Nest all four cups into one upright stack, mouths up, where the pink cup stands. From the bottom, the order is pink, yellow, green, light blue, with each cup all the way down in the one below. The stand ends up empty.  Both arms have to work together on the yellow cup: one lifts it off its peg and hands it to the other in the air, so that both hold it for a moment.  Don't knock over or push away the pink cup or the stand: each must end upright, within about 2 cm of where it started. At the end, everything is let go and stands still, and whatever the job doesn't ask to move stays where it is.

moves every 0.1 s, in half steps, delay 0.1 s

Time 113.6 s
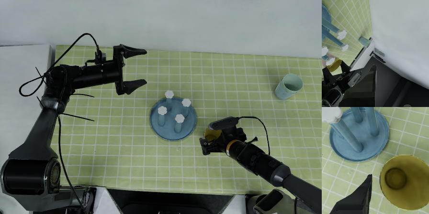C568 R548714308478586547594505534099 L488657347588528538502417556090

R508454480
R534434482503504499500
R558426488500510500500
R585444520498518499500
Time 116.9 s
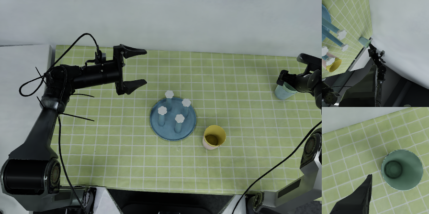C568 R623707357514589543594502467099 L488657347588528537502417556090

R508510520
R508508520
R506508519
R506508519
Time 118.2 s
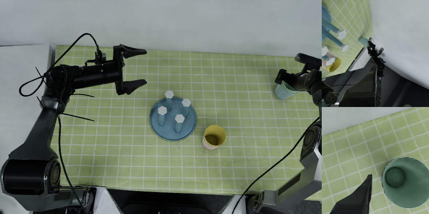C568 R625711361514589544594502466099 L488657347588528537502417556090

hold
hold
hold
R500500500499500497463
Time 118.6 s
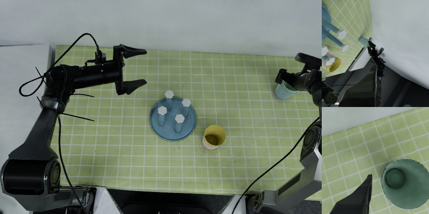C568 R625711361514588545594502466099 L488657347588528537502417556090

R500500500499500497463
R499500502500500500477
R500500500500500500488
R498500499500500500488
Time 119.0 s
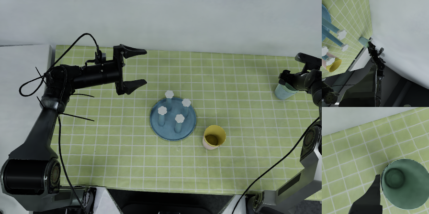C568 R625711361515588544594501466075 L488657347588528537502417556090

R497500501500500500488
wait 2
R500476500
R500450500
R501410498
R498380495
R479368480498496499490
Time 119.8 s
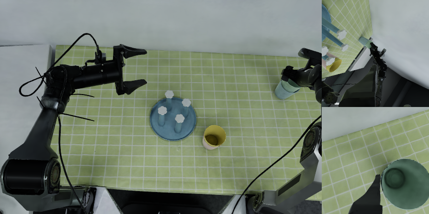C568 R625700363515588545594501467075 L488657347588528537502417556090

R460372465497490501490
R424412435497478501490
R394446415497470501490
R372480403497462501490
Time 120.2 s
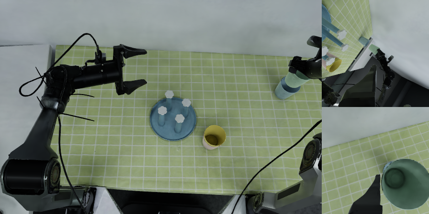C568 R617683356512587547597500475075 L488657347588528537502417556090

R364500399495460502490
R364508399496458503490
R365508400499458502490
R366506402500458500490
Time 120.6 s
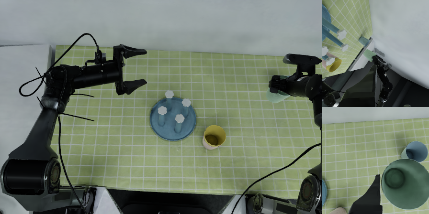C568 R594683339501588547600501497075 L488657347588528537502417556090

R366506402502460501490
R368506403502460501490
R372508401500462500490
R374508400500462500490
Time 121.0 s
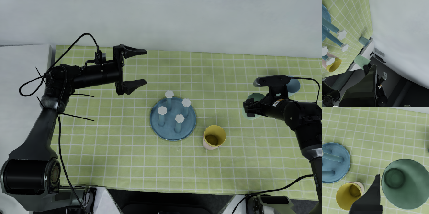C568 R571683323488588547598501522075 L488657347588528537502417556090

R377510399498464499490
R408512418496474498490
R440510439496482498490
R475508466496492498490
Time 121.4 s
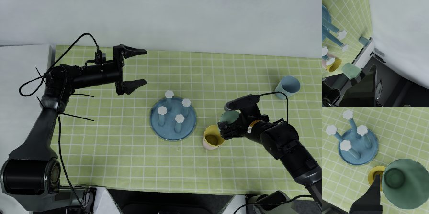C568 R552684310480587545592501540075 L488657347588528537502417556090

R494506481
R504506488
R507506490
R509506491
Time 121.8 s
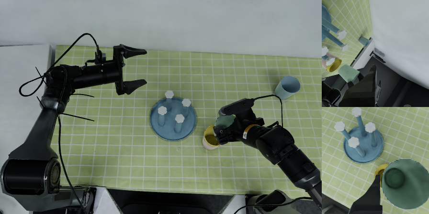C568 R551684309479587544591501541075 L488657347588528537502417556090

R509506491
R506506492
R503504495
hold
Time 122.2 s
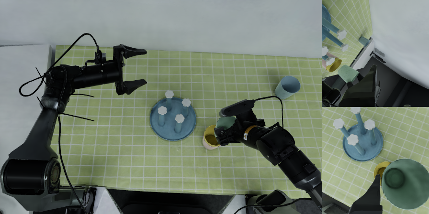C568 R552684308480588543591501541075 L488657347588528537502417556090

hold
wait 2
R482506504
R464512508
R468542510
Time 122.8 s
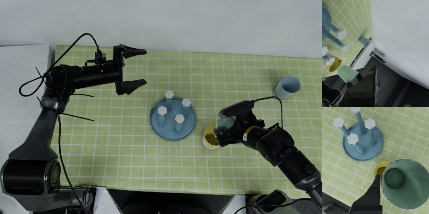C568 R550685307480588543591501541075 L488657347588528537502417556090

R478566511
R488576510
R493556510
R495554506
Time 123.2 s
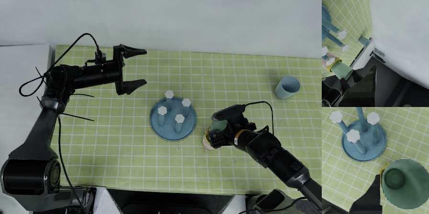C568 R548695308480588543591500541075 L488657347588528537502417556090

R495546506
R494542508
R495536506
R495532506
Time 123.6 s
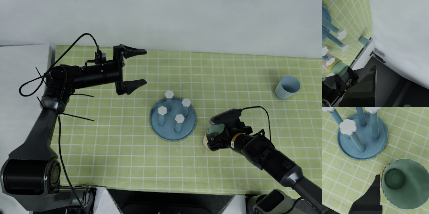C568 R548701308480588543591500541075 L488657347588528537502417556090

R495526506
R495524506
R495522504
R495524504
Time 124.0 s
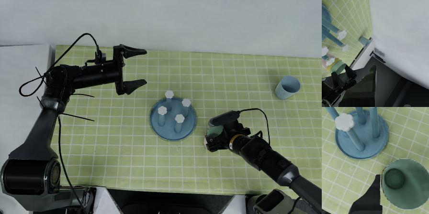C568 R548705308480588543591500541075 L488657347588528537502417556090

R495522504
R495516504
R495510504
R496510503
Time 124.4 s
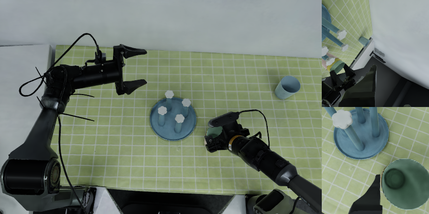C568 R548706308480588544591501540075 L488657347588528537502417556090

R496510503
R497508501
R498508499
R501508498
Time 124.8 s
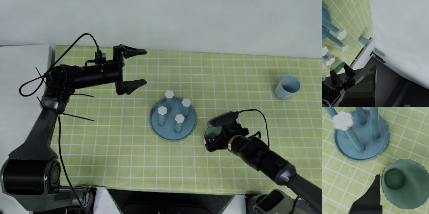C568 R548707309480587544591501541075 L488657347588528537502417556090

R501506498
R501506498498500499526
R501506498498500499526
R501506498498500499517
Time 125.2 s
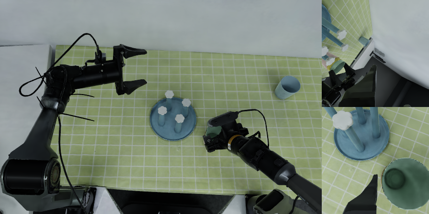C568 R548708308480588543591500541097 L488657347588528537502417556090

hold
R496494503
R497494501
R499496502
R503476490
R508454481
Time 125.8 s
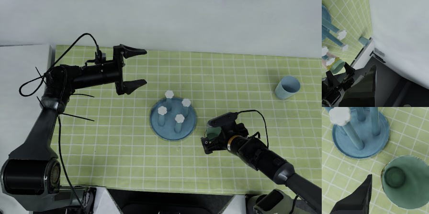C568 R548708308480588543591500541099 L488657347588528537502417556090

R538434484502508501500
R565426492500516500500
R595452525497524501500
R612480553496530500500
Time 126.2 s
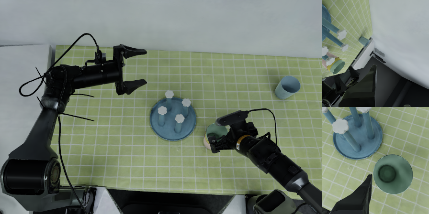C568 R554699308482587546593500536099 L488657347588528537502417556090

R622502573497534501500
R623512583498534499500
R625514593500536500500
R625510598502536501500
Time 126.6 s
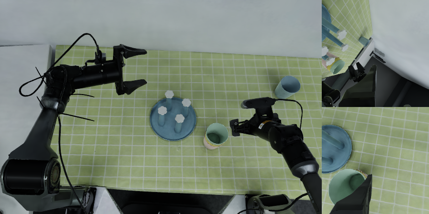C568 R577700321493589546599501513099 L488657347588528537502417556090

R628510601504536502500
R628510599504536500500
R628512599504538500500
R629510598503538499500
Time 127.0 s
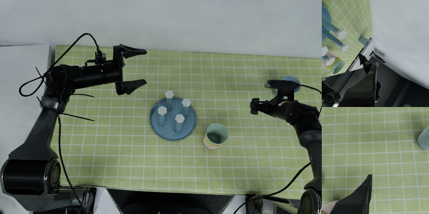C568 R598703337503589546600501492099 L488657347588528537502417556090

R632512597502540501500
R633512595503540499500
R607508572503532499500
R578506550500524500500
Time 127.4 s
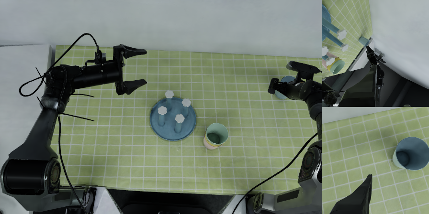C568 R618706354513588546596501471099 L488657347588528537502417556090

R542500524500512500500
R520498508497506501500
R508500497
R505500494
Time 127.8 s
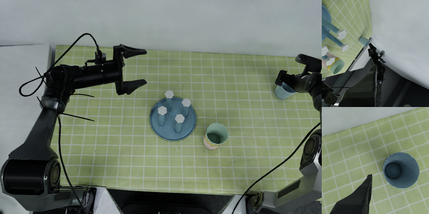C568 R622706357515588546594501467099 L488657347588528537502417556090

R505500494
R505498494
R505498496
R504498497
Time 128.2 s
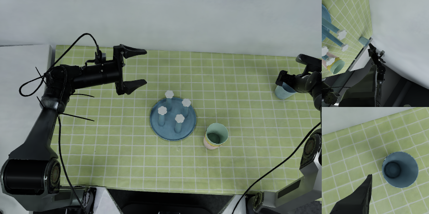C568 R623706357515588544594501466099 L488657347588528537502417556090

hold
hold
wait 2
R504514509
R505528516
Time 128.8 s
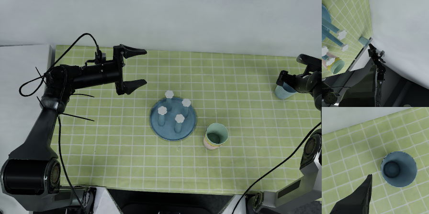C568 R623706357515589544594501466099 L488657347588528537502417556090

R508534520
R508530523
R508520523
R508514520506500497500
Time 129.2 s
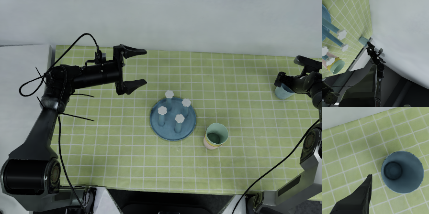C568 R624712359514590542594501466099 L488657347588528537502417556090

R506512519505500498500
R504510518
R505512516
R505512516
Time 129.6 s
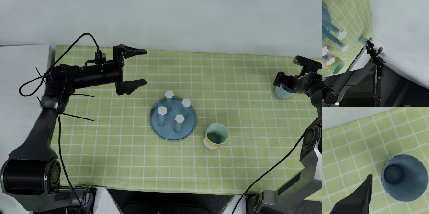C568 R625715360515589542594501466099 L488657347588528537502417556090

R504506514
R503500511
R502496510
R502496510
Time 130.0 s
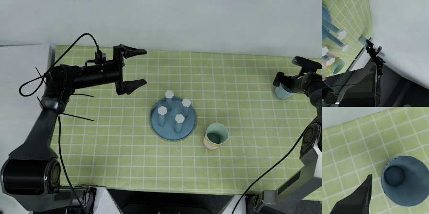C568 R625716361515589543594501466099 L488657347588528537502417556090

R501496507
R501498507
R499498506
hold
hold
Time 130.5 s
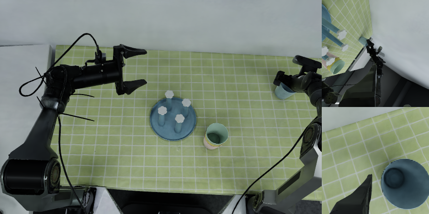C568 R625715362515588544594501466099 L488657347588528537502417556090

hold
hold
R498502499500500500463
R498502499500500500463
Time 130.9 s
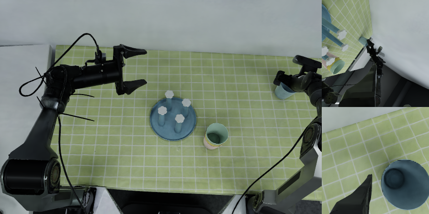C568 R625715362515588544594501466092 L488657347588528537502417556090

R498502499500500500477
R498502499500500500488
R498502499500500500488
R498502499500500500488
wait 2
R498474499
R499446497
R492400494498496499490
